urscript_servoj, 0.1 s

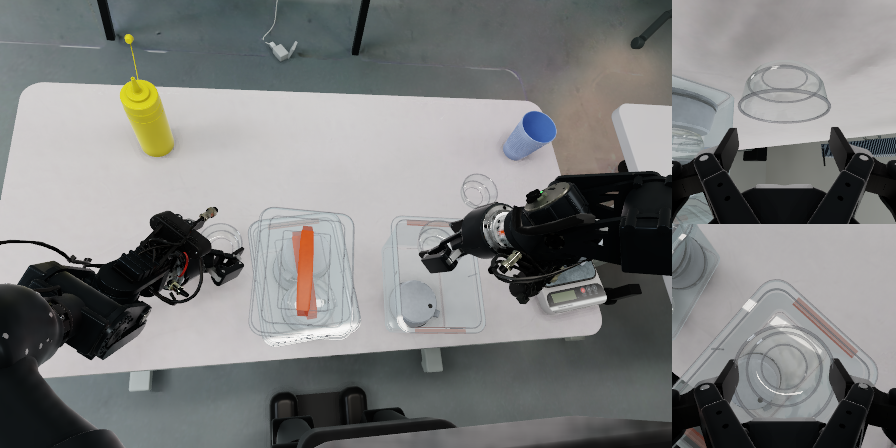R joints 106 -18 -36 97 140 -25 21, 354 -113 170, 20 16 -97, 63 -78 0, 79. L joints -58 33 35 -64 86 22 -9, 408 255 56, 54 -46 -70, 65 76 -1, 87. Camera 138 200 851, 34 -18 -92, -7 -98 17
servoj([1.8587, -0.3073, -0.6282, 1.6883, 2.4405, -0.4398, 0.3662]) # right
rq_move(25) # right
servoj([-1.0193, 0.5810, 0.6184, -1.1201, 1.4976, 0.3886, -0.1545]) # left
rq_move(2) # left

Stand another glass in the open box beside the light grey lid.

servoj([1.8320, -0.2945, -0.6333, 1.6738, 2.4246, -0.4182, 0.3655]) # right
rq_move(44) # right
rq_move(0) # left
